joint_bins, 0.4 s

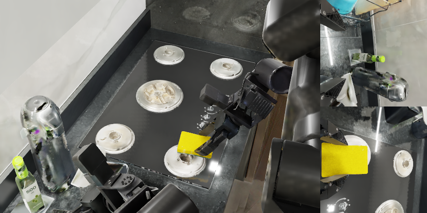R joints 34 -18 2 -149 -41 71 -31, 269 -185 76, 54 6 -84, 12 -99 0, 69. L joints -1 20 8 -143 46 81 21, 479 212 238, 80 -16 -58, -19 -98 0, 103. Camera 101 632 1019, 25 -68 -69, -94 -34 0

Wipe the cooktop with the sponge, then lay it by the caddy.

100 144 163 142 134 139 107 143 128 128 128 128 128 128 128 255
